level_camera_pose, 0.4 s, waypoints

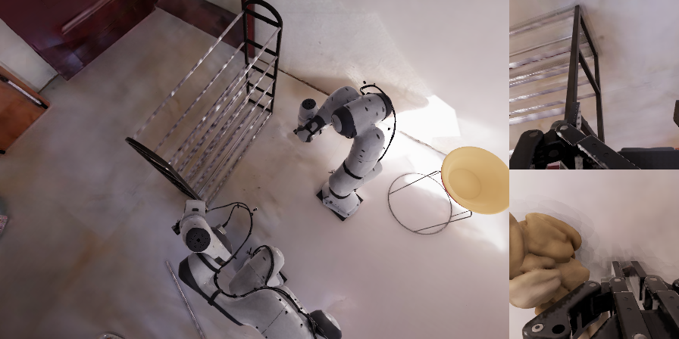R 295 1442 739, 8 100 4, -86 8 -51, 14. L -269 1053 170, -32 88 35, -75 -2 -66, 88. Camera 1456, 0 95 33, 100 0 0
R574860435508600504414508449014 L433763293468588535425498434088

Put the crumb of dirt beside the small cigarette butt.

R575839436507600503411508455000
